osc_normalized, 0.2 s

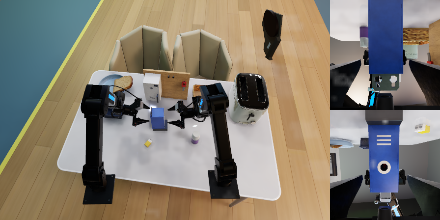R 381 -56 129, 5 96 -26, -100 5 0, 83. L 386 69 150, -4 -91 -41, 100 -4 1, 83. Camera -191 -28 1101, 54 0 -84, -4 -100 -3

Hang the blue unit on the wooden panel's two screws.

[0.009, 0.060, -0.014, 0.002, -0.001, -0.004, -1.00, -0.001, -0.004, -0.001, -0.001, 0.002, -0.010, -0.99]
